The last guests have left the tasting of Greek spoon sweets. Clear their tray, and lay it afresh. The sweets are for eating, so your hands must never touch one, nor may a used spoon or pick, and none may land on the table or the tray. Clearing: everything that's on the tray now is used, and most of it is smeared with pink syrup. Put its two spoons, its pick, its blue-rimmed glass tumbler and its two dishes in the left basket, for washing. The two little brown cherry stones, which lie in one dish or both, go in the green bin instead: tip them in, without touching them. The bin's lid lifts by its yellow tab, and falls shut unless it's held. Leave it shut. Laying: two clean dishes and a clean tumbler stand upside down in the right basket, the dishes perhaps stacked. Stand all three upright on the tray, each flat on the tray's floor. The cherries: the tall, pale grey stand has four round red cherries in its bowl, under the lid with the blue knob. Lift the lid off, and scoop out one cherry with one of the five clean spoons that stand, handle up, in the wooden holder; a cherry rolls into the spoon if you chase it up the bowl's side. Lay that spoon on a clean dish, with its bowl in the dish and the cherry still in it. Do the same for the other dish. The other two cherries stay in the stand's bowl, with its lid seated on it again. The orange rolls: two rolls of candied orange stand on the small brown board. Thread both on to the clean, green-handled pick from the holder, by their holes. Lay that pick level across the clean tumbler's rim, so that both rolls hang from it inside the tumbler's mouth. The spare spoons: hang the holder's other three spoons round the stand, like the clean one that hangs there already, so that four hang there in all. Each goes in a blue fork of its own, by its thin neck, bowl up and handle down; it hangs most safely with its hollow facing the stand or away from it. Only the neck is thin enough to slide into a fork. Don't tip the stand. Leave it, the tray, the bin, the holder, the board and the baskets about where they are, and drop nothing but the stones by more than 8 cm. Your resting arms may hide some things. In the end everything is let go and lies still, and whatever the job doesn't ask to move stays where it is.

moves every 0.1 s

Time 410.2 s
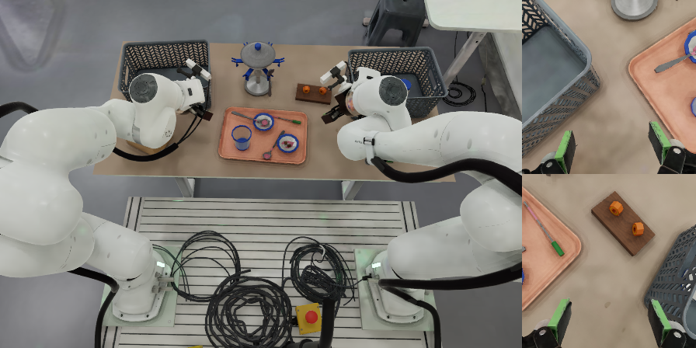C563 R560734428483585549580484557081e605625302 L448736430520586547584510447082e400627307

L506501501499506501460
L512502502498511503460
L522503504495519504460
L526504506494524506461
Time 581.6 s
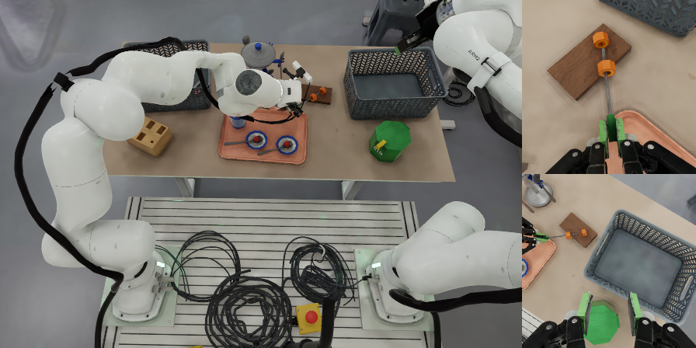C563 R597677437478590539587500549040e635631293 L532751442546581537564498423010e414652367

hold
hold
hold
hold
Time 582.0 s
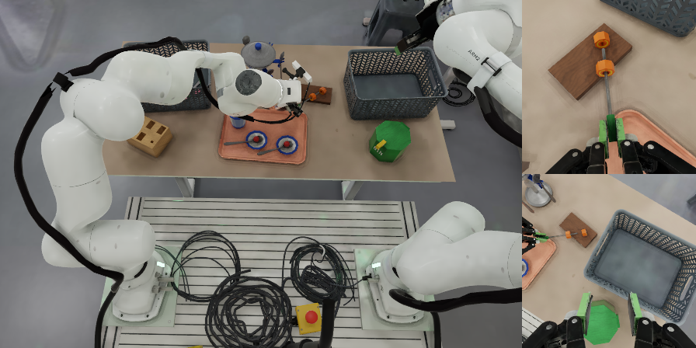C563 R597677437478590539587500549040e635631293 L531751442546581537564498424010e414651367

hold
hold
hold
hold
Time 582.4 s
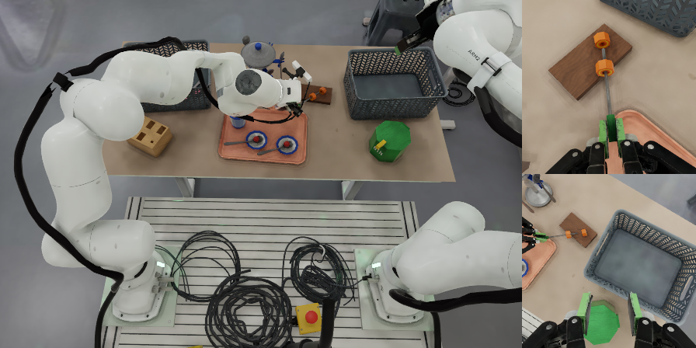C563 R597677437478590539587500549040e635631293 L531751442546581537564498424010e414651367

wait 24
L504500500498497503491
L508500500496495506491
L512499502497496505491
L512501504498498502491
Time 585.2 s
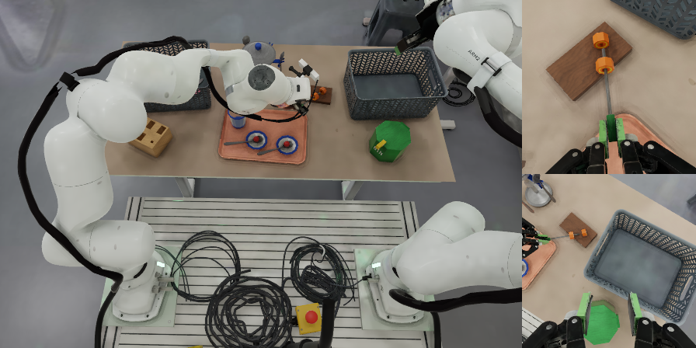C563 R597677437478590539587500549040e635631293 L534750442539585536568500427010e417652367

L506504507
L505504508
L508501507
L509502507
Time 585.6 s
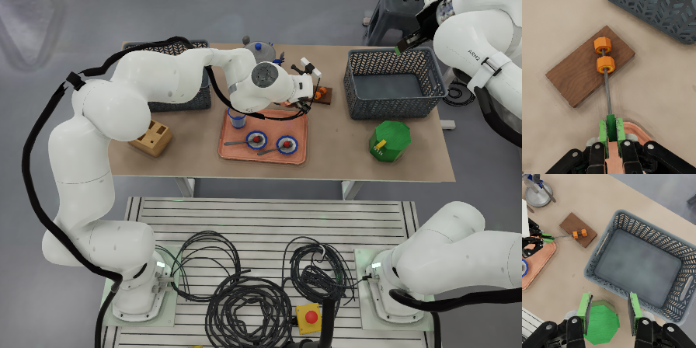C563 R597677437478590539587500549040e635631293 L536751444539585536569499427010e418654369

L509503509
L509503510
L506502506
L503501503
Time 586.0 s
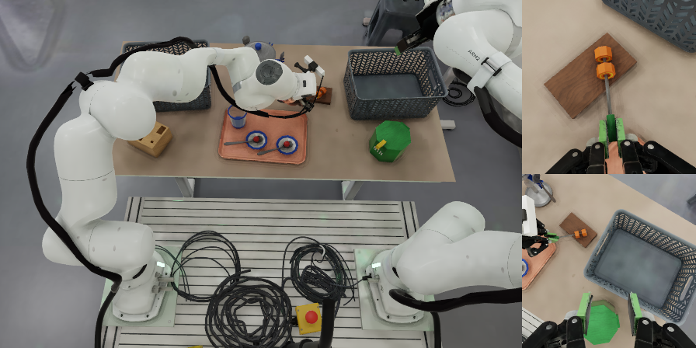C563 R597677437478590539587500549040e635631293 L539752447539585535569499427010e420657370

hold
hold
hold
hold
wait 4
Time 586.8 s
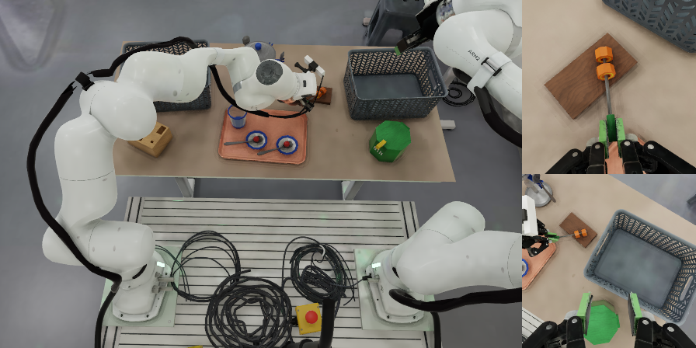C563 R597677437478590539587500549040e635631293 L539752447539585536569499427010e420657370

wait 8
L502503501502500498491
L503505502504500496491
L504507504505500496491
L504505505504500497491
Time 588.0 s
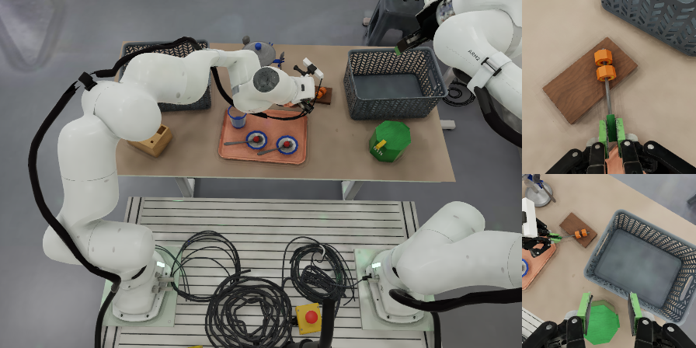C563 R597677437478590539587500549040e635631293 L540754448543581539569499427010e422658371

L507502508
L509502508
L509503509
L508502509501500499491
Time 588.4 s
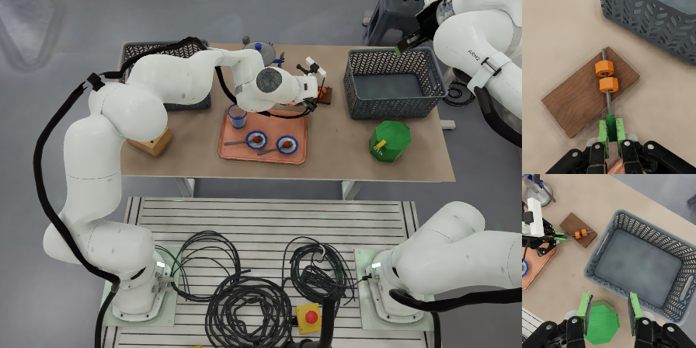C563 R597677437478590539587500549040e635631293 L543755451544580541569499427010e424661372

L505501506
L501501502
hold
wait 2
L498489499
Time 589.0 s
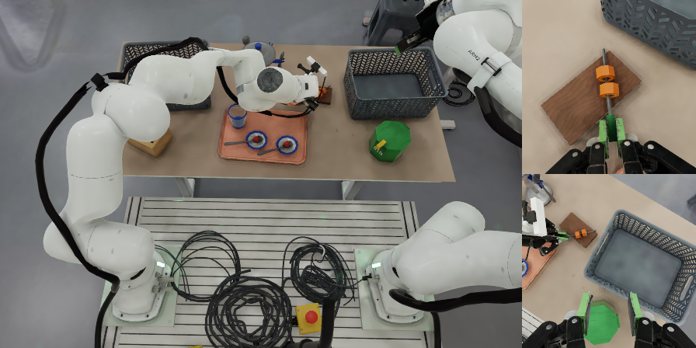C563 R597677437478590539587500549040e635631293 L544755452545580541569499427010e425661372

L497478499501500499491
L483476492501497499491
L470483485501495500491
L458489477501494500491
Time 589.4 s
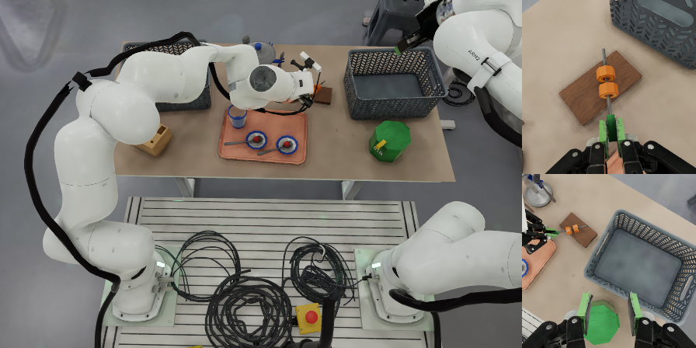C563 R597677437478590539587500549040e635631293 L537746449543578545572500431010e421652365

L454489477501493500491
L452490476501492500491
L454490476501492499491
L454489476501492499491
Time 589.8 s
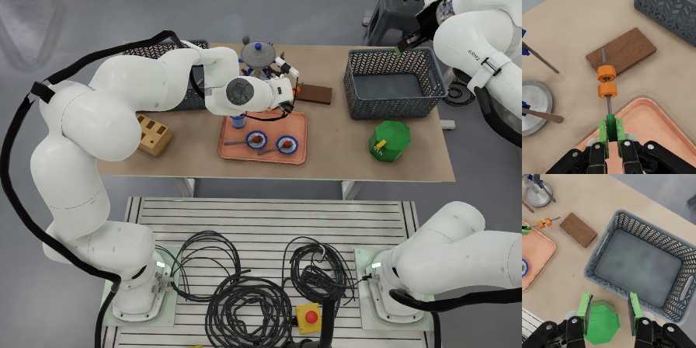C563 R597677437478590539587500549040e635631293 L520742441539577550579500438010e417640351

L453490476501492500491
L453490476501493500491
L454490476501493499491
L453490477501492499491
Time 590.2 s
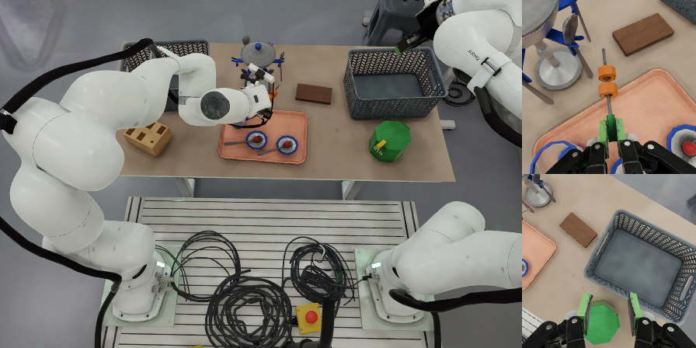C563 R597677437478590539587500549040e635631293 L499737431533576556586500449010e412631330

L452490477501492500491
L454490476501492500491
L454491476500493500491
L463499481500495500491
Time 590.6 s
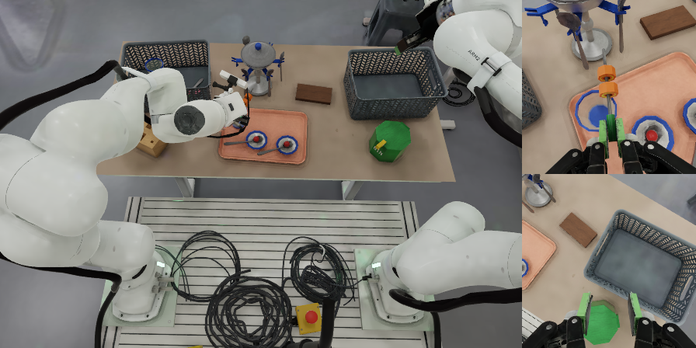C563 R597677437478590539587500549040e635631293 L480733422527575560591500459010e410627311

L472506485500496500491
L488507493
L497502499
hold
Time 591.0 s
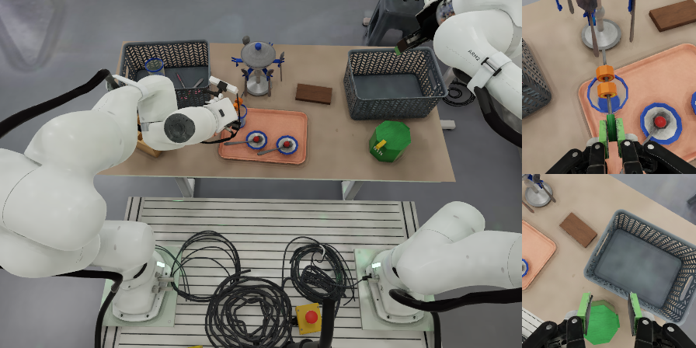C563 R597677437478590539587500549040e635631293 L475735420526575561592499461010e410627305

hold
hold
hold
hold
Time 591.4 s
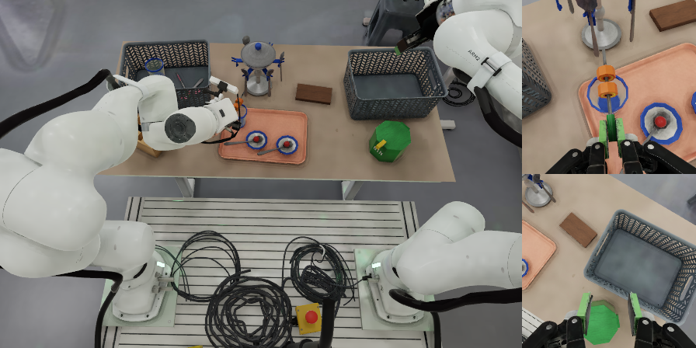C563 R597677437478590539587500549040e635631293 L475735420526575561592500461010e410627305

hold
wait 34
L499507498
L498513496
L498514496
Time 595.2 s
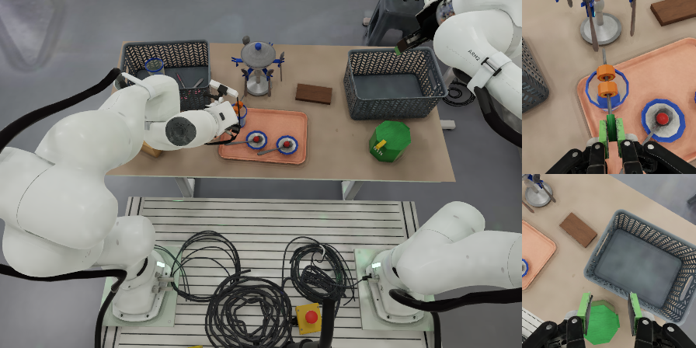C563 R597677437478590539587500549040e635631293 L474739419526576560592500461010e415628306

L499510499
L500508499
L500510498
L499506499
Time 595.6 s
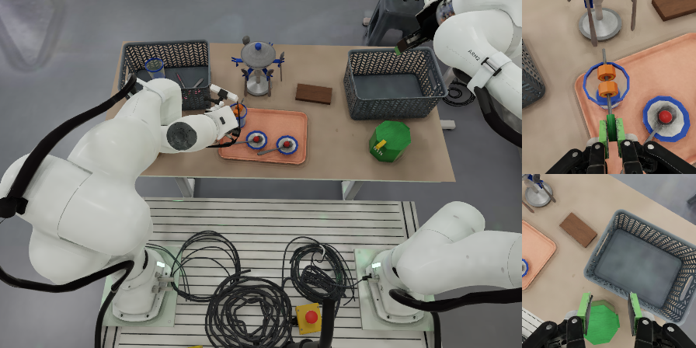C563 R597677437478590539587500549040e635631293 L474742418526575561592500461010e426631304

L499502500
L500499500500500500514
L500500500500500500514
L500500500500500500514
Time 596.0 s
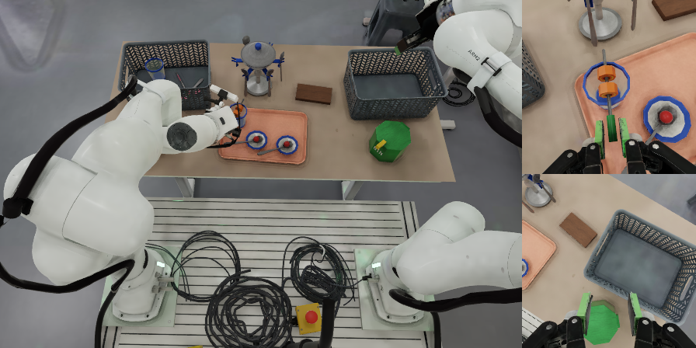C563 R597677437478590539587500549040e635631293 L474742419526575561592500461021e428631304

L499500500500500500506
hold
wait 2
L499495498
L499491496
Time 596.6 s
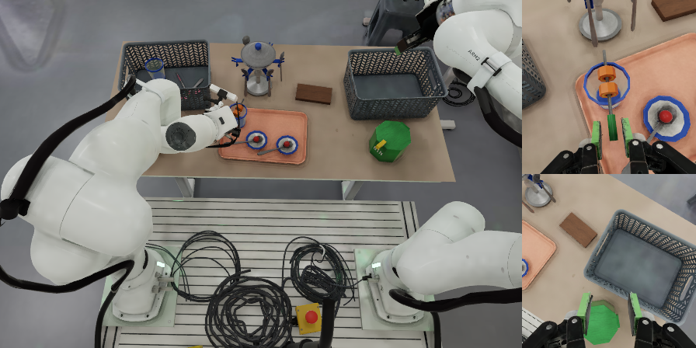C563 R597677437478590539587500549040e635631293 L474741418526575561592500461024e425631304

L498489495
L498489496
L498488497
L498489496
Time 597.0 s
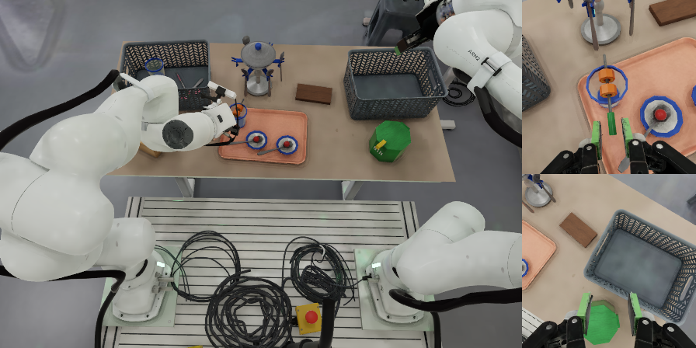C563 R597677437478590539587500549040e635631293 L474737417526575561592500461024e413628303

L498490495
L497489495
L497483494
L496480492
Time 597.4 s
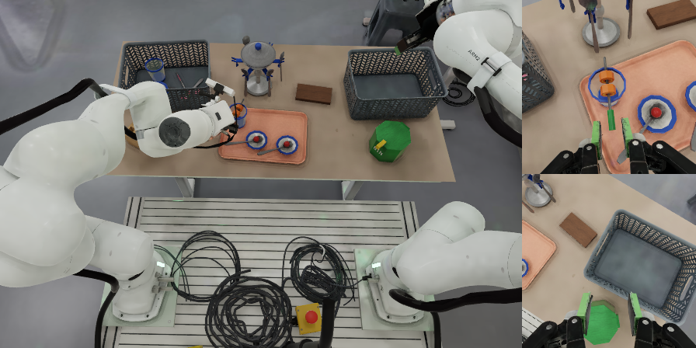C563 R597677437478590539587500549040e635631293 L473731415526575561592500461024e401628299

L495470488
L493464486
L494469487
L496479491
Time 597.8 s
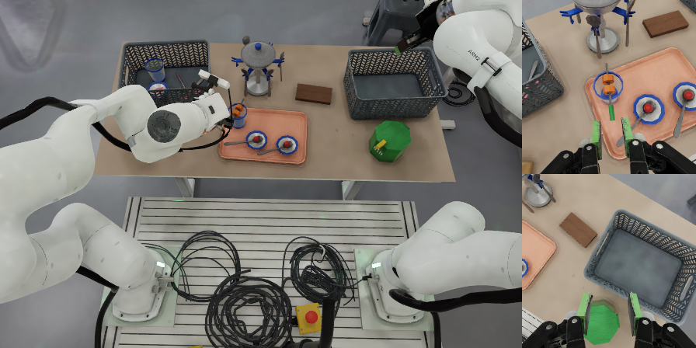C563 R597677437478590539587500549040e635631293 L470718410526575561592500461024e386631290

L499493497
L500498499
hold
hold
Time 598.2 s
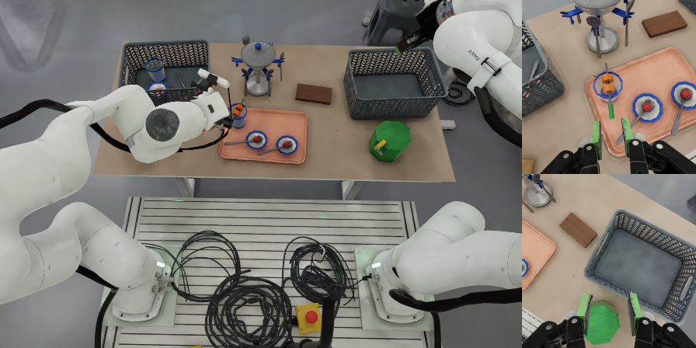C563 R597677437478590539587500549040e635631293 L470717410526575561592500461024e384632289

hold
hold
hold
hold
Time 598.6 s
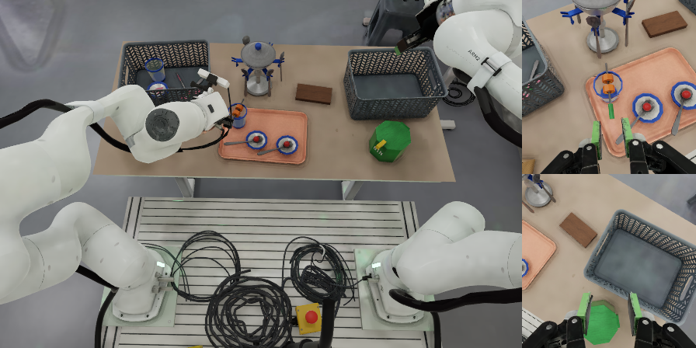C563 R597677437478590539587500549040e635631293 L470717410526575561592500461024e384632289

hold
hold
hold
hold
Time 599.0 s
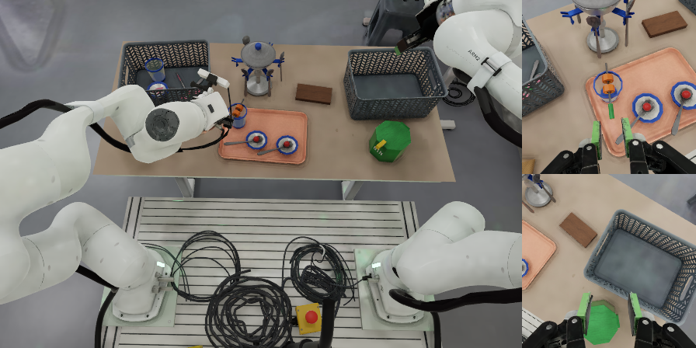C563 R597677437478590539587500549040e635631293 L470717410526575561592500461024e384632289

hold
hold
hold
hold
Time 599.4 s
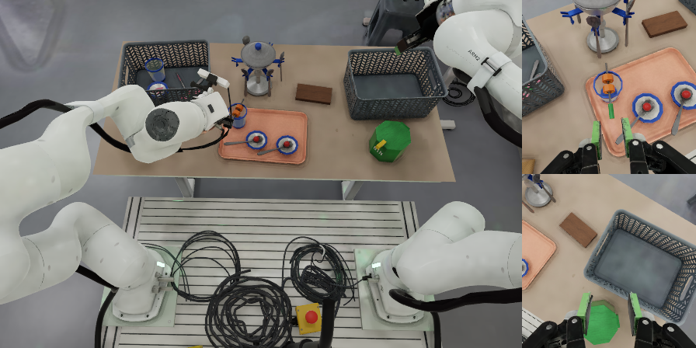C563 R597677437478590539587500549040e635631293 L470717410526575561592500461024e384632289

done
